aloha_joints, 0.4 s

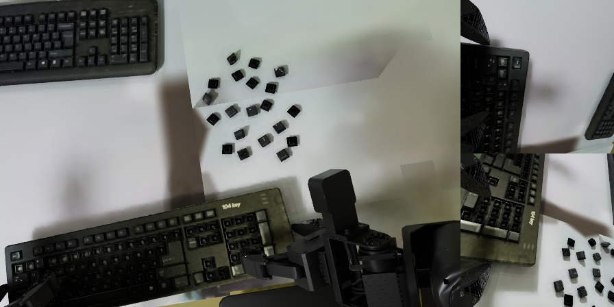R joints 0 -9 50 -104 -59 40 -42, 258 159 41, 36 49 -80, 28 -87 -40, 92. L joints 39 44 33 -89 47 41 -35, 255 541 40, 54 -27 -80, 4 -94 35, 92. Camera 180 175 865, 26 2 -96, -15 -99 -7
[0.689, 0.766, 0.571, -1.548, 0.814, 0.720, -0.614, 1.00, 0.001, -0.153, 0.877, -1.821, -1.030, 0.705, -0.739, 1.00]

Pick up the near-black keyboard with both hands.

[0.703, 0.745, 0.572, -1.592, 0.829, 0.726, -0.606, 1.00, 0.006, -0.165, 0.875, -1.851, -1.050, 0.712, -0.728, 1.00]
